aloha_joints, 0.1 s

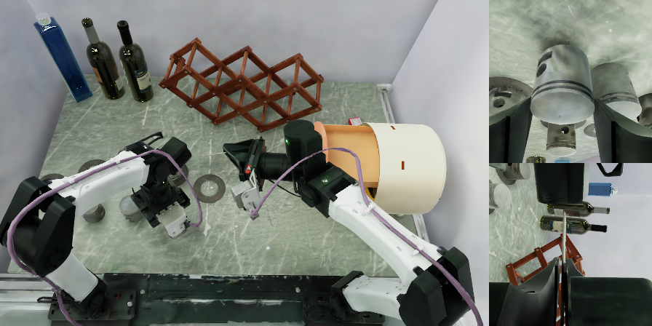R joints 34 71 55 -5 -41 -97, 279 -12 288, 21 94 -27, 20 23 95, 2. L joints -34 94 63 -61 -1 107, 255 176 73, -2 2 -100, -63 77 2, 58. Camera -150 -23 944, 52 -3 -85, 0 -100 4
[-0.600, 1.636, 1.101, -1.062, -0.020, 1.860, 0.67, 0.599, 1.237, 0.951, -0.094, -0.719, -1.690, 0.03]

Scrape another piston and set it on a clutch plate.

[-0.587, 1.581, 1.314, -1.308, -0.004, 1.840, 0.20, 0.618, 1.273, 0.946, -0.044, -0.696, -1.703, 0.00]
